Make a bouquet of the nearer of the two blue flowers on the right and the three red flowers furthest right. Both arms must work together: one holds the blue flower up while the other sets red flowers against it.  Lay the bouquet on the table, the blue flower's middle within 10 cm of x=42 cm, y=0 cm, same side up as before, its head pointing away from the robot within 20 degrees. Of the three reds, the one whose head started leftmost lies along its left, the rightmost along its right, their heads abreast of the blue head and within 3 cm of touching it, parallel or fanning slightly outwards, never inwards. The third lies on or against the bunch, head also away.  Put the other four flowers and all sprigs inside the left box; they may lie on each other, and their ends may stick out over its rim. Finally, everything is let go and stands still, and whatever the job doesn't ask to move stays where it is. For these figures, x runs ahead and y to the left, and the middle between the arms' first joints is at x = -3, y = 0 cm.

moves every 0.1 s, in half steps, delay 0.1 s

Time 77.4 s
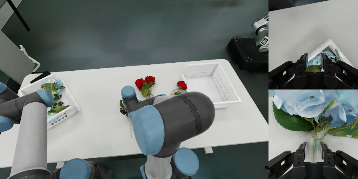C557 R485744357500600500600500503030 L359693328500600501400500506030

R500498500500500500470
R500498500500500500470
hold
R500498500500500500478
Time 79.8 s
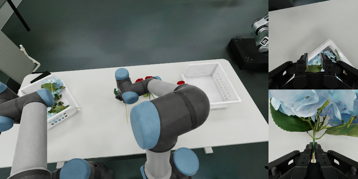C557 R477731376500600500600500507004 L359693328500600501400500506030

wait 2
L514502500498486500506
L528506502496474499506
L552510505492452499506
L570514507488434498506
L596520508486410498500
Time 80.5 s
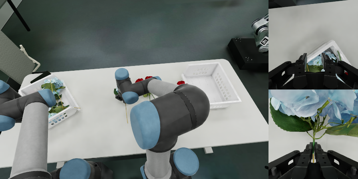C557 R477731376500600500600500507004 L363694329501600499400501493036

L616524511482392496500
L635528514481374493500
L649532516481362489500
L659534517482354486500
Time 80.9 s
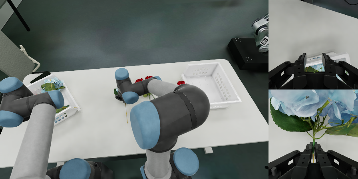C557 R477731376500600500600500507004 L376696331505600493414501450036

L665536516484348484500
L671536518486342480500
L677536519489338476500
L681538522491334475500
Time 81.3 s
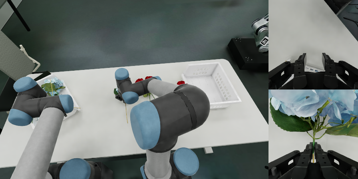C557 R477730376500600500600500506004 L394700333515599493454501411036

L685538522496330471500
L691538523500324470500
L689538523504326470500
L663532519503350474500
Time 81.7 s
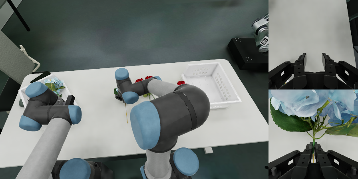C557 R477730376500600500600500506004 L411704335523597503507502400036

L665534518508350473500
L643530515509370475500
L645530515511368475500
L627526513513386478500
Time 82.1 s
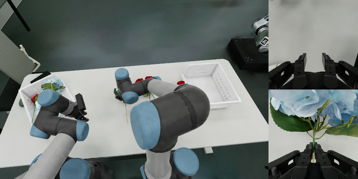C557 R477730376500600500600500506004 L425707337525595517550502414036

L634530511517386480500
L622526510517400480500
L628530509520398483500
L620526510522410483500
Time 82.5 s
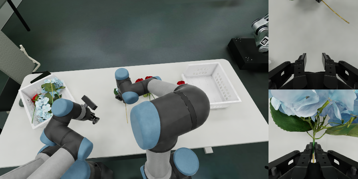C557 R477730376500600500600500506004 L438710338521593530579502439036

L632530507526410483500
L616524505526426485500
L633528503532422486500
L613522503530438488500
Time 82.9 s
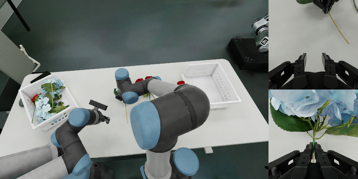C557 R477730376500600500600500506004 L451713339513590543594502467036

L629528499536438491500
L648534497541436491500
L644552509541440495500
L639566520541444497500
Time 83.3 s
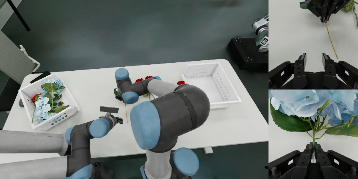C557 R477730376500600500600500506004 L466717339502583556600501494036

L606578540533458498500
L573588556524470499500
L541584560514484500500
L518578563508490499500
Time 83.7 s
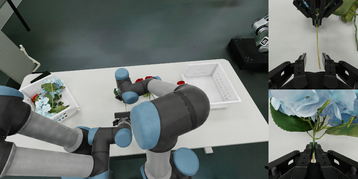C557 R477730376500600500600500506004 L479726344492575566599501511036

L504554547504496501500
L498536532
L495520520
L494510511
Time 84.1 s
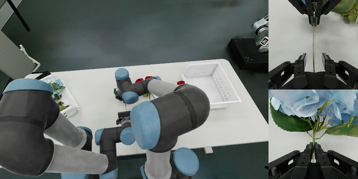C557 R477730376500600500600500506004 L480732349491574567599500513036

L495504505
L496502503
L496500501
hold
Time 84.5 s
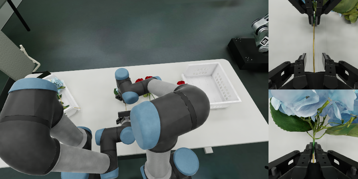C557 R477730376500600500600500506004 L479733350491574567599500513036

hold
hold
L500498500500500500464
L500498500500500498464
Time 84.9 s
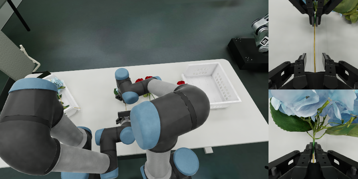C557 R477730376500600500600500506004 L479733350491574567599501513036

L502498500500500498464
hold
L502498500500500500473
L502498500500500500488
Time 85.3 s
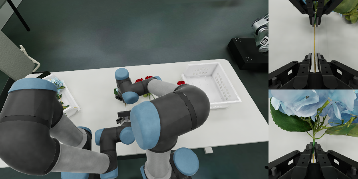C557 R477730376500600500600500506004 L479733350491574567599500513004

hold
hold
hold
hold
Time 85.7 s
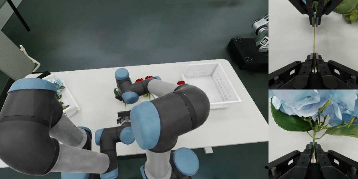C557 R477730376500600500600500506004 L479733350491574567599501513004

R502500500500500500526
R502500500500500500526
R500500500500500500526
R500498500500500500526
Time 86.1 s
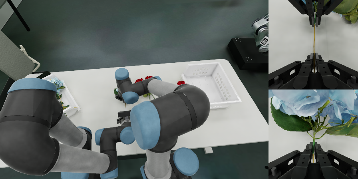C557 R477730376500600500600500506010 L479733350491574567599501513004

R502480500500500500520
R502460500500498500505
R513426506500496500500
R524398513500492500500
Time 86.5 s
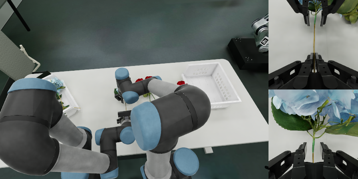C557 R477728376500600499600500507030 L479733350491574567599500513004

R558380532498480500500
R589372548496470499500
R626390567492456499500
R657412581490446499500
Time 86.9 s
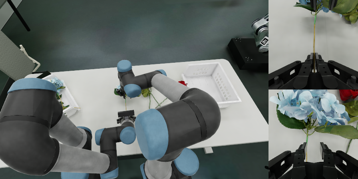C557 R485715379501600498599499516030 L479733350491574567599500513004

R678442592490438499500
R691462598488434496500
R687486595490436497500
R682504590491438495500
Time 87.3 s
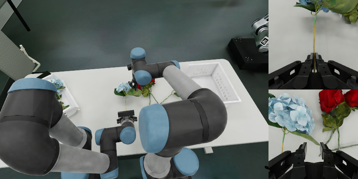C557 R506708390503600494592500540030 L479733350491574567599500513004

R637546564492454497500
R594580540494470497500
R556592519496482497500
R529596506498492500500
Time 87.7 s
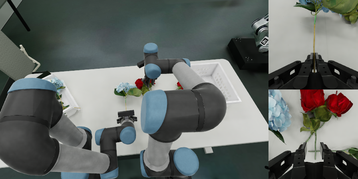C557 R522714398506600492583500556030 L479733350491574567599500513004

R516572500
R508548499
R504528499
R500516498
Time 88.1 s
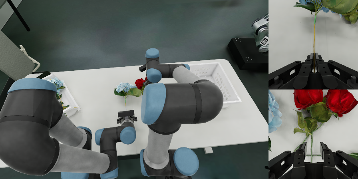C557 R524721398506599492582500557030 L479733350491574567599500513004

R500510500
R498506500
R498504500
hold
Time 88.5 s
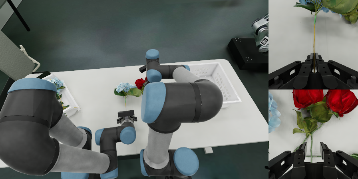C557 R524722398506599492582500557030 L479733350491574567599500513004

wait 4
R499518494
R499538490500504500500
R500566488
R502586486
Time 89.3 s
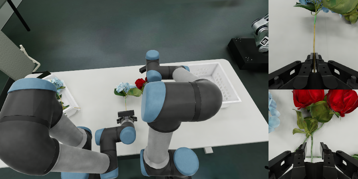C557 R523725397506599491582500557030 L479733350491574567599500513004

R504590488
R503588490
R503564492
R503542496
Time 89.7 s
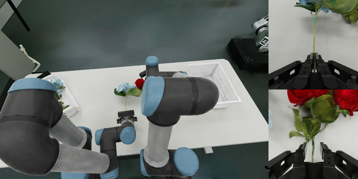C557 R524736396506599491583500556030 L479733350491574567599500513004

R502524498
R502512498
R502506500
hold
